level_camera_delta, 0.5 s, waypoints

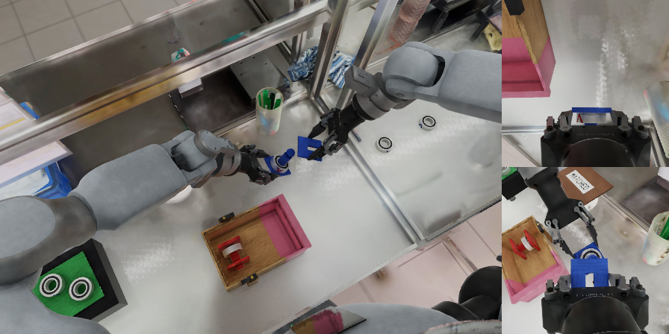R 146 791 401, -53 84 -12, 7 18 98, 61. L 57 874 388, 59 77 27, -42 0 91, 62. Camera 988, 0 91 40, 100 0 0

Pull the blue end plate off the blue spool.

R529603454498572472484 L526570536500499500483
